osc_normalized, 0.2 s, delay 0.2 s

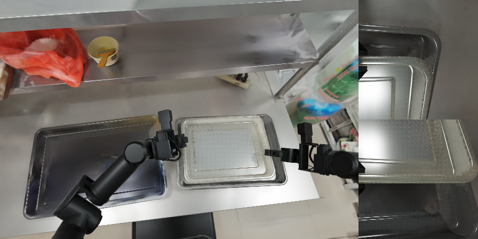R 340 -447 104, 35 40 -85, -2 -90 -43, 13. L 429 -75 101, 32 -40 -86, -2 -91 42, 13. Camera 181 -16 909, 40 -6 -92, -9 -100 2

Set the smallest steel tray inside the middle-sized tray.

[-0.008, -0.033, 0.000, 0.000, 0.000, 0.000, 1.00, -0.001, -0.035, 0.001, 0.000, 0.000, 0.000, 1.00]
